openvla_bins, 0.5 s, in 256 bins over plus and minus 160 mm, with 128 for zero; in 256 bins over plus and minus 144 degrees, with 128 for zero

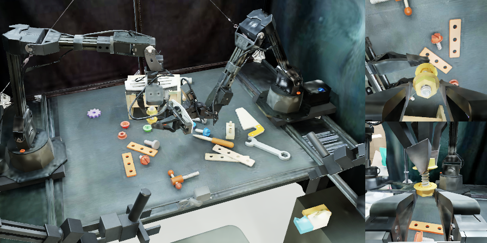R -98 3 1111, -87 16 -46, -47 -54 70, 24. L -96 -35 1087, -4 78 63, -98 9 -18, 33. Camera 831, 0 -79 -61

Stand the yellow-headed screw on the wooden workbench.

128 128 128 128 128 128 62 131 129 128 126 171 162 0
